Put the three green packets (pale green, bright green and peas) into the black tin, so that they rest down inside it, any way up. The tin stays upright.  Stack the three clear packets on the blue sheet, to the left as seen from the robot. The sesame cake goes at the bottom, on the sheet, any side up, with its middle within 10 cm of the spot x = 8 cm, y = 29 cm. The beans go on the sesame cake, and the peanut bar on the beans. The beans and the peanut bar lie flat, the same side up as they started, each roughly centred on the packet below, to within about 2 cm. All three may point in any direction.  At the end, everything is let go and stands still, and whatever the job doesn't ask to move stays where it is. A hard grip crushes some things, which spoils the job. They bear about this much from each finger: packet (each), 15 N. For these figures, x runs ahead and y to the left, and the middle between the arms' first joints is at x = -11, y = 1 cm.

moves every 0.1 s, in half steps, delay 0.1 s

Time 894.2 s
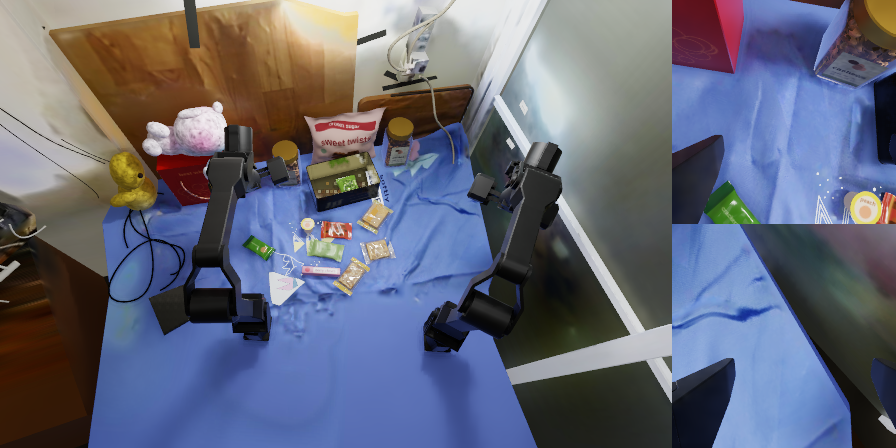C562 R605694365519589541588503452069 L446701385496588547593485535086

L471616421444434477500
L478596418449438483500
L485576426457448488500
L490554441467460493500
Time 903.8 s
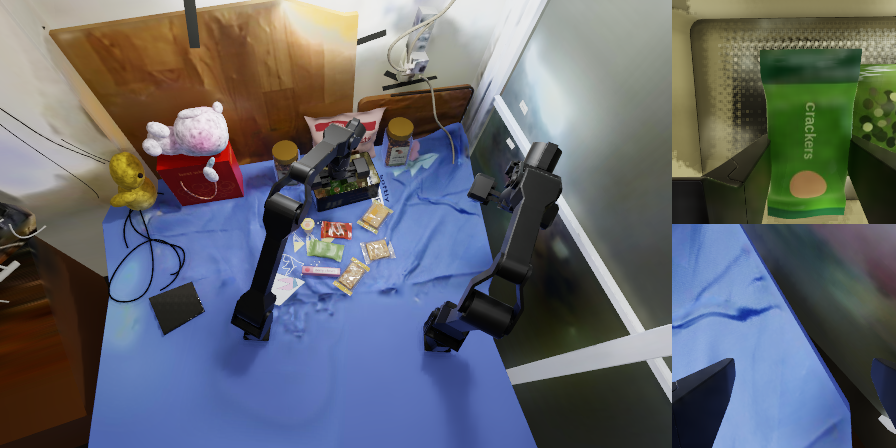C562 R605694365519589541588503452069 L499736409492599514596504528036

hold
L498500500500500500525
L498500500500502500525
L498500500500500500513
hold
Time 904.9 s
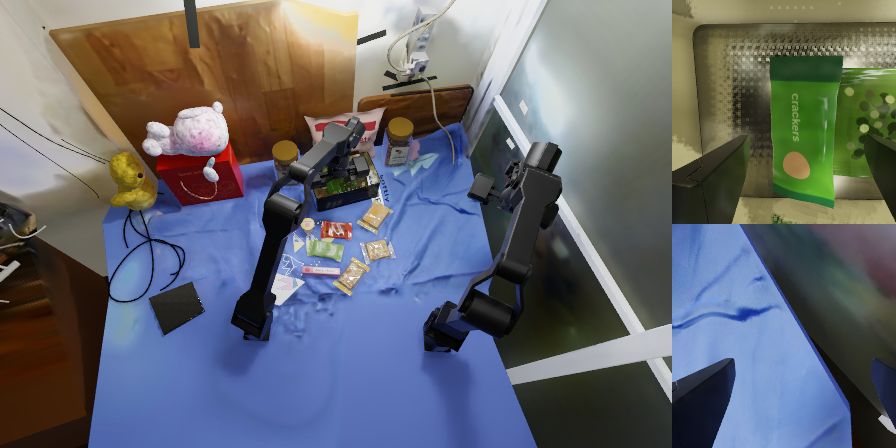C562 R605694365519589541588503452069 L499734410492599515596503528059

L488428433496472498500
L486436412496466496500
L485440406496464496500
L492468441496480498500
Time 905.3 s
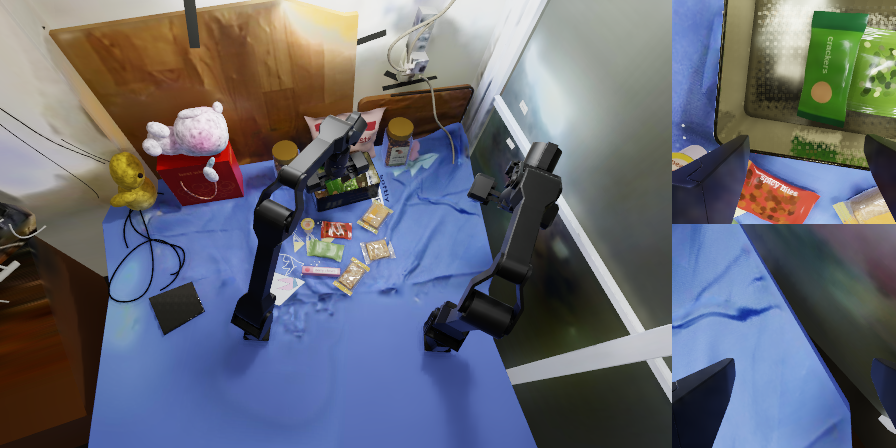C562 R605694365519589541588503452069 L496719397491599512589503545059

L498492480498494500500
hold
hold
hold
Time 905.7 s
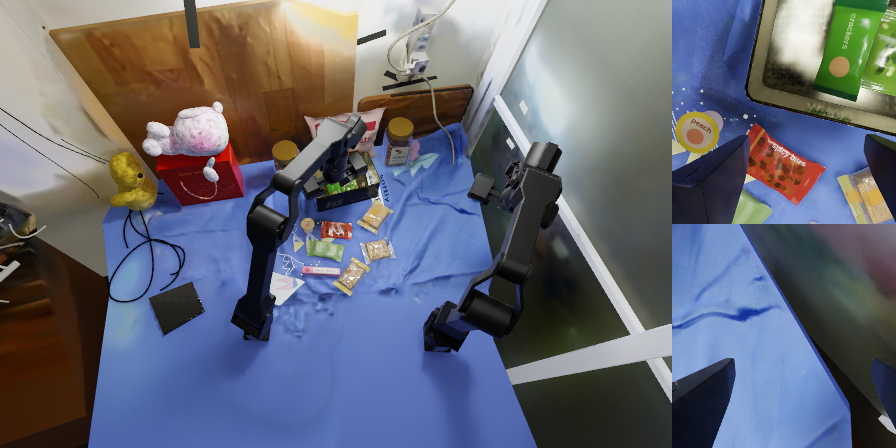C562 R605694365519589541588503452069 L496716392491599511587502550059

hold
L500502496498498500500
L499506488498490498500
L500512478498480496500
L501520464499472494500
L500526456497466494500
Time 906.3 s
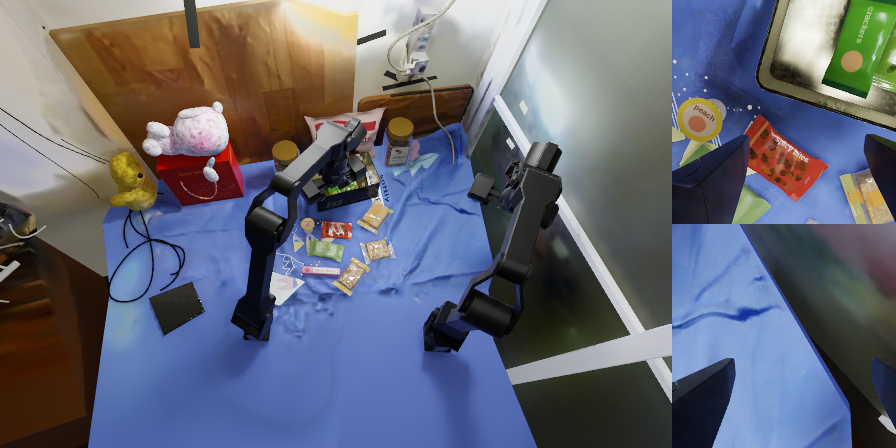C562 R605694365519589541588503452069 L495718388491599509582502558059

L497532447495458493500
L495534441495454491500
L494536433495454491500
L490538433495452493500
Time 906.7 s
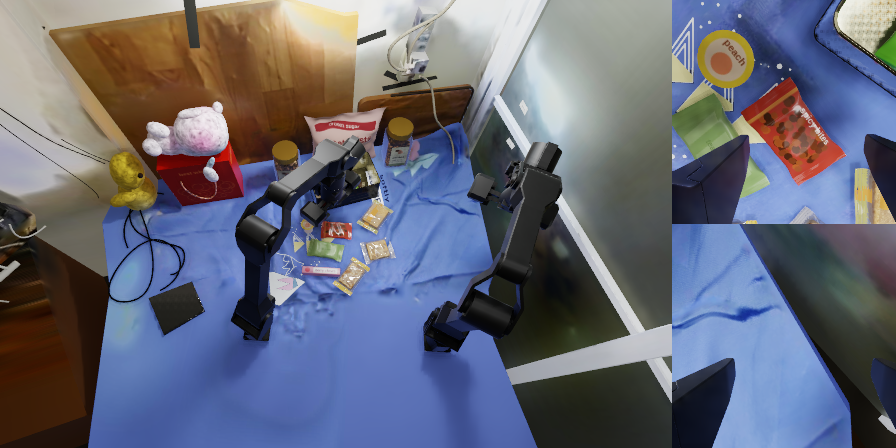C562 R605694365519589541588503452069 L494724377493600505561501579059

L488538433494452495500
L486536436494454495500
L487534443494460495500
L488528453494468495500
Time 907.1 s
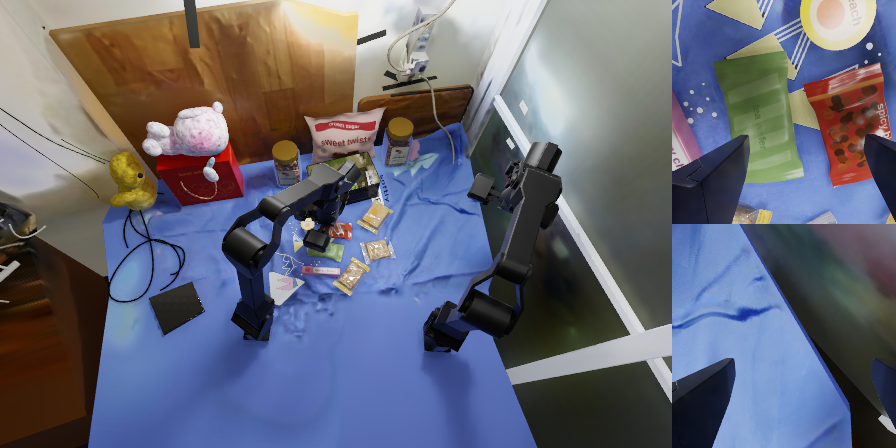C562 R605694365519589541588503452069 L491731362494600500534502594059

L491520463496476498500
L494512477498486500500
L497506490500494500500
hold
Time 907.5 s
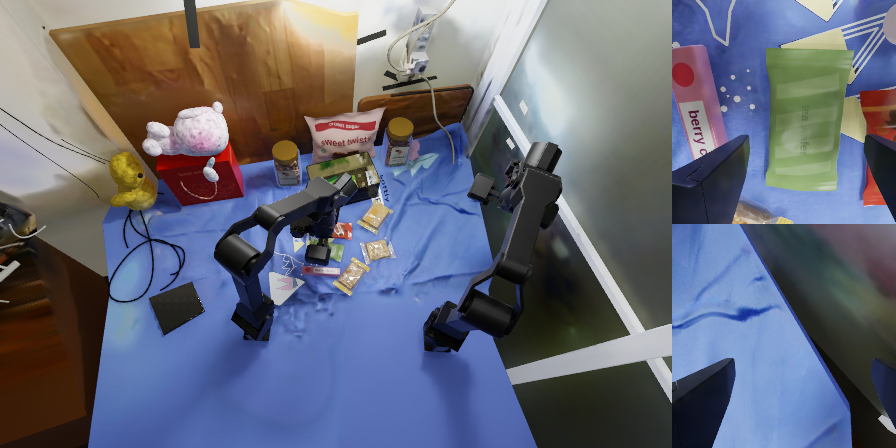C562 R605694365519589541588503452069 L489734355495600498520503598059

hold
hold
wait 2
L510510499500502500500
L527528494500506500500
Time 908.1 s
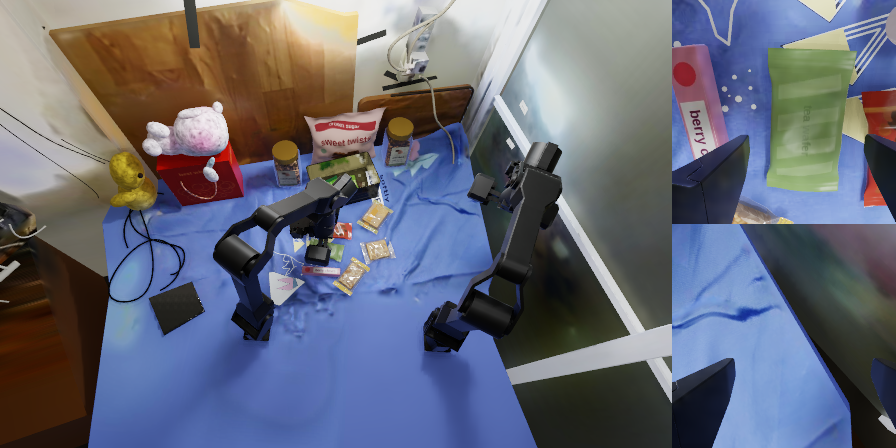C562 R605694365519589541588503452069 L490735355496600498519503598059

L531534493500508500500
L519522494
L504506496
hold
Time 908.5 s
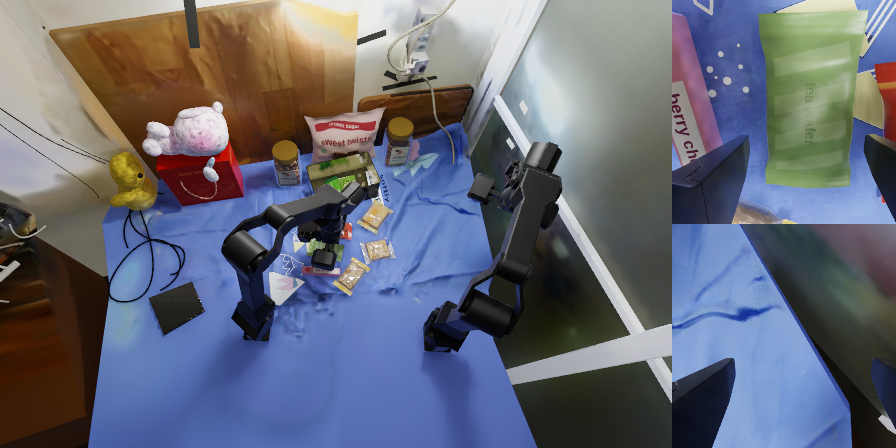C562 R605694365519589541588503452069 L494740354496600498524503597059

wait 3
L500504500
L500508500
L500510500
L500510502
L500510500
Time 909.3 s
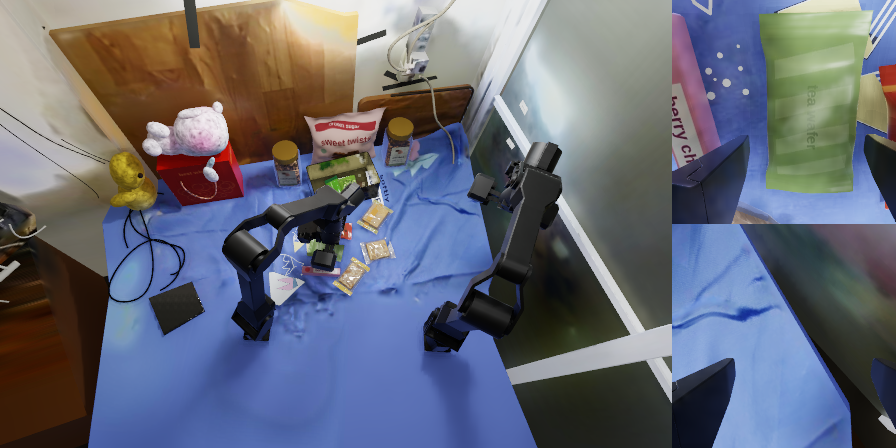C562 R605694365519589541588503452069 L494741354496600498523503597059

L500508500
L500508500
L502510502
L502510502
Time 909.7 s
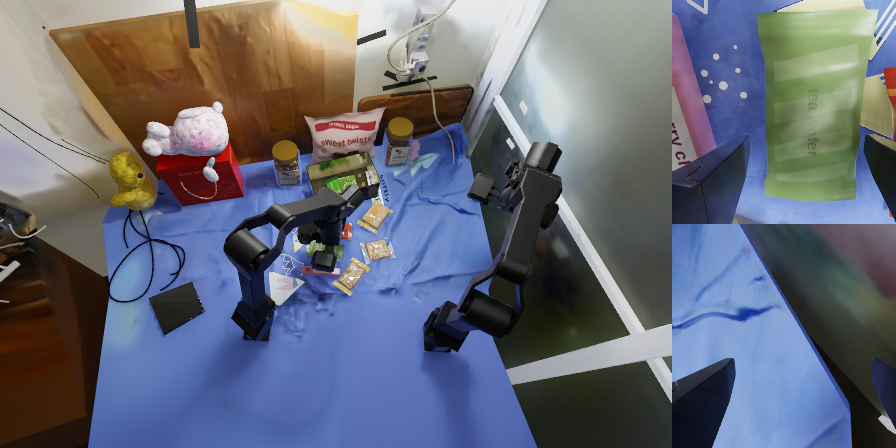C562 R605694365519589541588503452069 L494742354496600498523503597059

L500508500
L500508500
L500508500
L500508502
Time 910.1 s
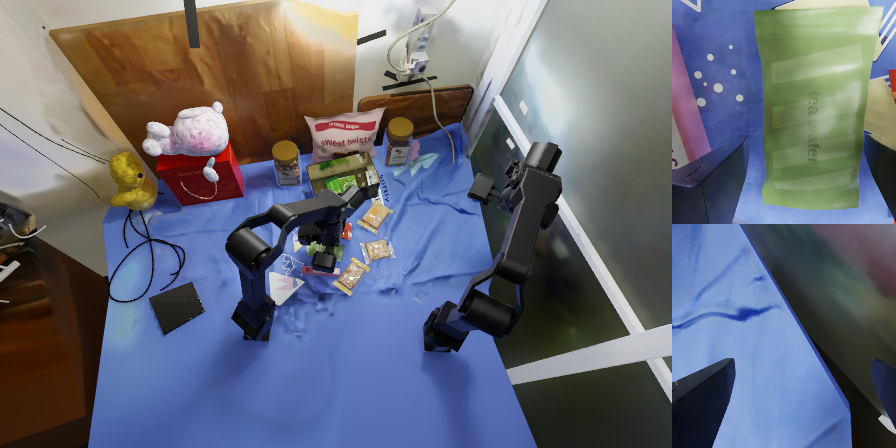C562 R605694365519589541588503452069 L494744354496600498523503597059

L500510500
L500508500
L500508500
L500500500
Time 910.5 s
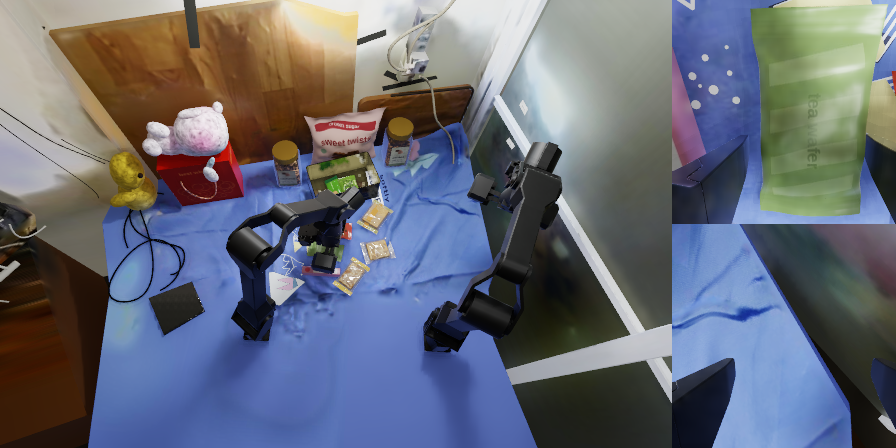C562 R605694365519589541588503452069 L494745354496600499523502597059

L500500500
L498502500
L500500500
L498498498
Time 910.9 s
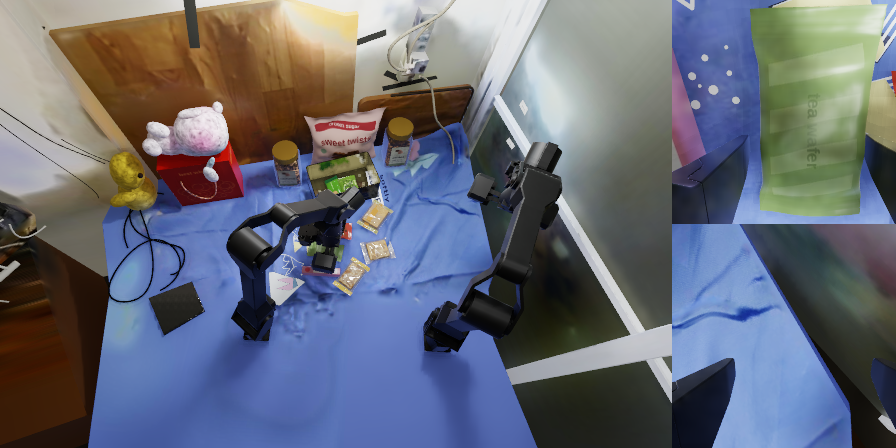C562 R605694365519589541588503452069 L494745354496600498523503597059

L498496498
hold
hold
hold
L502500500500500500485
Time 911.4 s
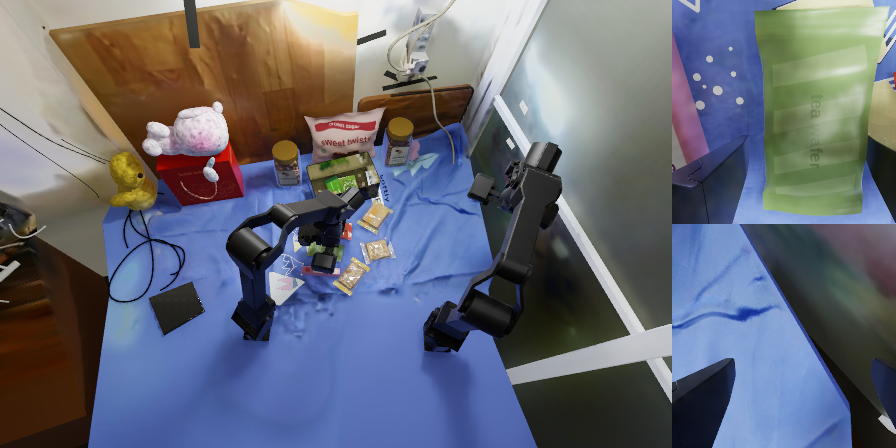C562 R605694365519589541588503452069 L494745354495600498523503597059

L502500500500500500485
L500500502500500500495
hold
hold
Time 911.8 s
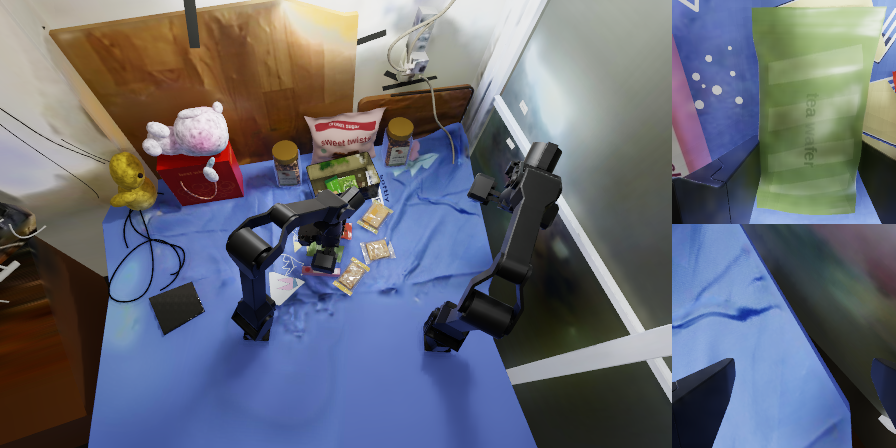C562 R605694365519589541588503452069 L494745354495600498523503597045

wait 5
L500476498502506500500
L500454498502510502500
L500422500506520503500
L498404502508528505500
L498436500506520503500
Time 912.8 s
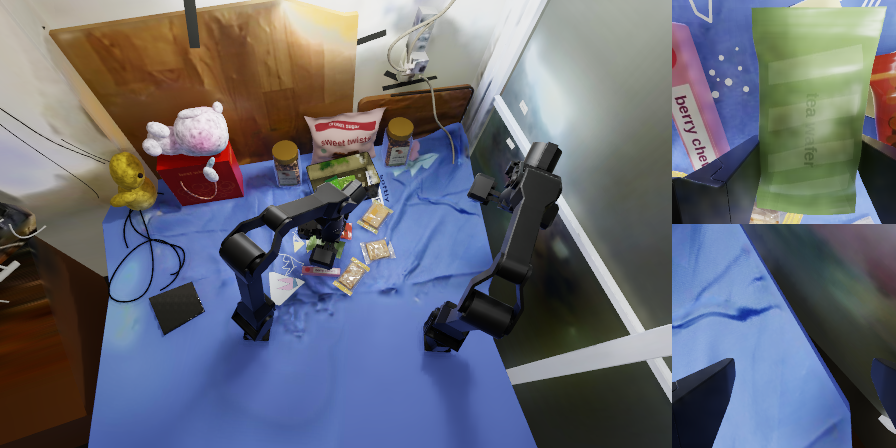C562 R605694365519589541588503452069 L494734355495600501532501595045

L498478500502508502500
hold
hold
hold
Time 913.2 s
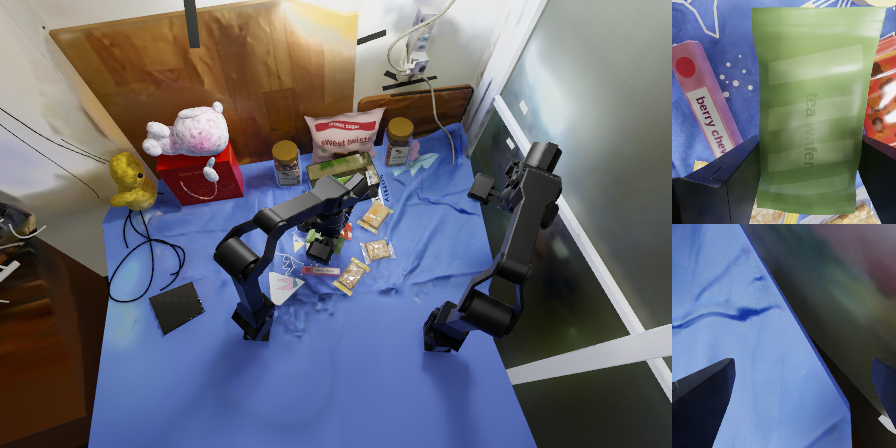C562 R605694365519589541588503452069 L494728355493600503539500592045

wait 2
L502498504
L508492519502508500500
L516484540504518500500
L524476561506528501500
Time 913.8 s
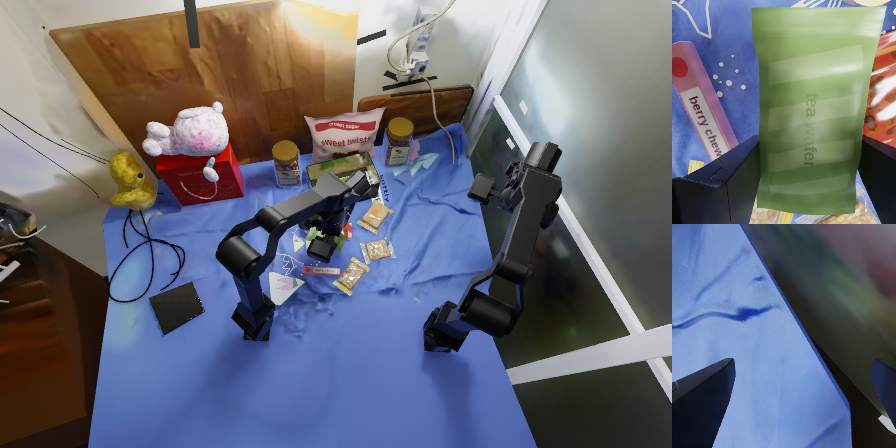C562 R605694365519589541588503452069 L495727358493600503542500591045

L529468575508534501500
L528466587510540503500
L527466595512544505500
L525468601511546507500
